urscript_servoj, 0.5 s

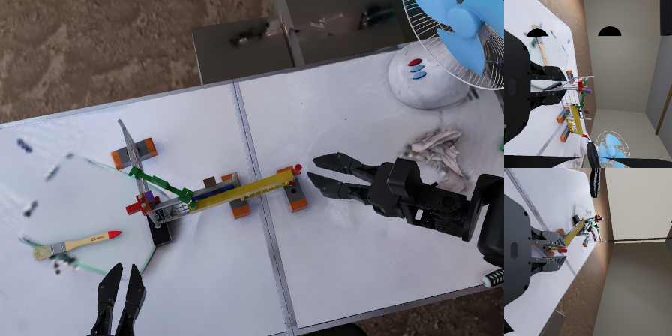R joints 2 -84 44 -119 -54 -13 1, 420 -206 168, 65 62 -44, 71 -71 3, 24. L joints 27 68 -33 -118 33 -26 26, 358 189 152, 89 -39 -24, -40 -91 -2, 21. Camera 150 21 1112, 32 -11 -94, -33 -94 0
servoj([0.0281, -1.4702, 0.7610, -2.0786, -0.9382, -0.2345, 0.0087]) # right
rq_move(198) # right
servoj([0.4781, 1.1862, -0.5756, -2.0680, 0.5693, -0.4492, 0.4497]) # left
rq_move(205) # left

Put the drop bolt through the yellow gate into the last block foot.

servoj([0.0990, -1.9454, 0.9303, -2.2342, -1.1186, -0.6035, -0.0569]) # right
rq_move(196) # right
